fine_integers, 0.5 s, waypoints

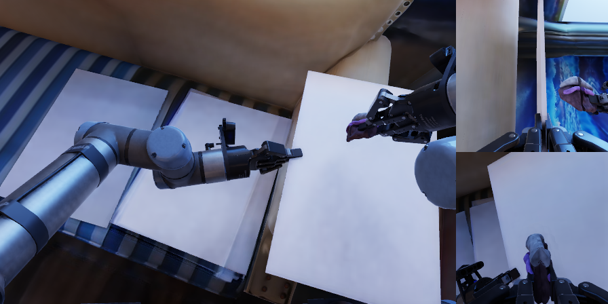R 399 -292 374, 21 37 -91, -45 -79 -42, 19. L 392 -170 268, 13 -99 2, 3 2 100, 7. Camera 122 -2 875, 42 -2 -91, -2 -100 1
39887,-29211,37447,-26268,6901,-1527,1903,39249,-17047,26792,15511,1233,804,665

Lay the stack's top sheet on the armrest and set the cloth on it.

39960,-29031,33473,-26264,6899,-1533,37,40766,-17387,23720,15471,1638,1227,29
